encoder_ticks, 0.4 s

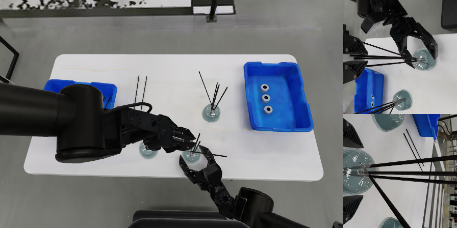R joints -4 -49 65 -115 -34 -1 -35, 344 -43 22, 80 44 -42, 48 -88 0, 80. L joints 35 151 33 -135 -78 -5 5, 321 -32 252, 7 -64 -77, 100 9 2, 10. Camera 151 -1 856, 39 4 -92, 3 -100 -3
2002,1494,2790,735,1662,2041,1653,80,2442,3766,2427,514,1163,1994,2109,10

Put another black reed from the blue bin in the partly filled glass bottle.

2002,1494,2790,735,1662,2041,1653,59,2328,3752,2394,508,1128,1900,2199,11
